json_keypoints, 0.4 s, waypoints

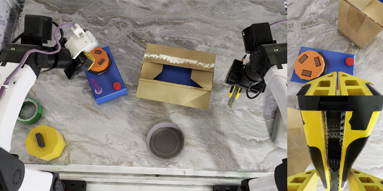R 324 -262 180, 17 1 -99, -32 -95 -6, 35. L 370 185 223, 36 -57 -74, -83 -56 4, 0. Camera -3 -5 935, 35 3 -94, 4 -100 -2
{"right": {"points": [303.2, -262.6, 298.5, 332.5, -236.1, 182.0, 314.9, -287.7, 178.6]}, "left": {"points": [327.0, 253.6, 311.5, 361.9, 179.1, 223.6, 378.4, 190.3, 222.8]}}

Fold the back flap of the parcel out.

{"right": {"points": [345.9, -277.2, 240.1, 338.6, -255.3, 121.9, 332.4, -274.2, 120.5]}, "left": {"points": [329.0, 260.0, 323.0, 370.5, 186.2, 237.4, 386.8, 197.9, 237.6]}}
